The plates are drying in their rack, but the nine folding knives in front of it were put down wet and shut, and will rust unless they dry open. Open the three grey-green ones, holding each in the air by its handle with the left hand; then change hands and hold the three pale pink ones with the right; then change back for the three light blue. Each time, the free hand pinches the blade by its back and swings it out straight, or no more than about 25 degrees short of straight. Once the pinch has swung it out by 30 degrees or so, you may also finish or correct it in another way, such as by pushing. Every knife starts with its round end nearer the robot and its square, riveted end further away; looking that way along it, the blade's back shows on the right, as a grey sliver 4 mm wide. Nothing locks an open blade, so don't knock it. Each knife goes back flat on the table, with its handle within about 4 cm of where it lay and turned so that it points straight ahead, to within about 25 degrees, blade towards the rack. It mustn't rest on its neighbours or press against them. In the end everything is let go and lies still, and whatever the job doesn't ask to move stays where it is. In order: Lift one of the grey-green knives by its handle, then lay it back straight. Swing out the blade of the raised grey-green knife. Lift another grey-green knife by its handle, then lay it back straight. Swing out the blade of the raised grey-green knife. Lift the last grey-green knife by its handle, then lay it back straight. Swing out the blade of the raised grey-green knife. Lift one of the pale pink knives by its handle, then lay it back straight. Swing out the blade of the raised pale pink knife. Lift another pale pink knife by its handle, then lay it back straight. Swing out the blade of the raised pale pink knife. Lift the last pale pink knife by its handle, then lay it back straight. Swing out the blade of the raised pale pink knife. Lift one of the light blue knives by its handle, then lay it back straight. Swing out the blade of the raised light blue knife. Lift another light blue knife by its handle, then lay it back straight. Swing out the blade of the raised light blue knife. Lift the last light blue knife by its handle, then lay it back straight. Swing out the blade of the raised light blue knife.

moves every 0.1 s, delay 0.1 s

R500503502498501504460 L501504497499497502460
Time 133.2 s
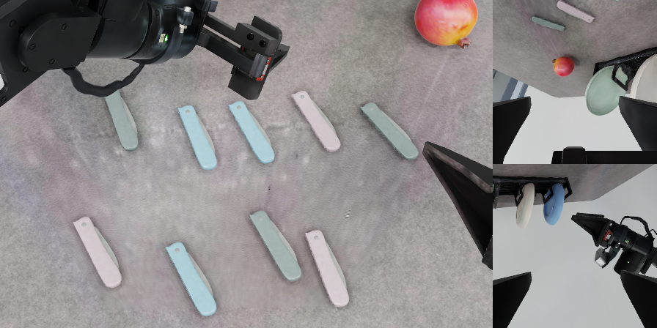C565 R540597302434527570425470441093 L503621338559568544427521565092

R501507505496502507460 L502508493497493504460
R501512510494503512460 L505516485495488507460
R500516513493503516476 L507523480493485508477
R501518515493503517488 L507529477493484508490
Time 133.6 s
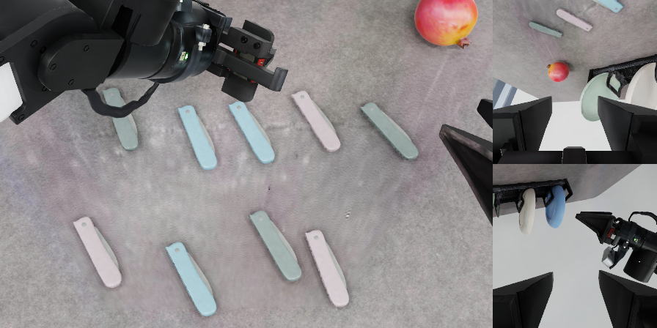C565 R541602305434525571427459446042 L505623334550572547420519556042

R501517516493503517500 L506532477492484508500
R500511512496502512500 L504524483494487506500
R500512513496502512500 L504524483494487506500
R501516515495503514500 L505526480494486506500
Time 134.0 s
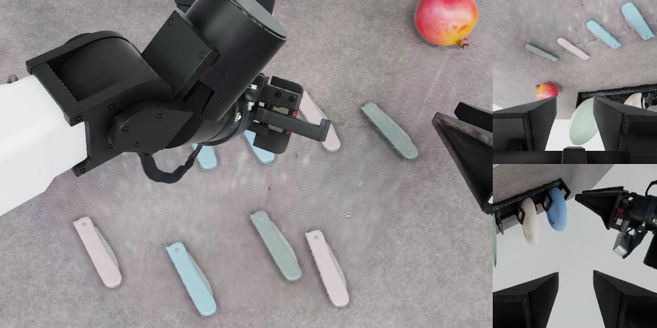C565 R541610311433520572434441455035 L508633325536580548410516540037

R501514513495503512500 L504524481494489505500
R501513513496503512500 L504524482494488505500
R502516516495503513500 L504527480493486506500
R502514514495503511500 L504525481494488505500
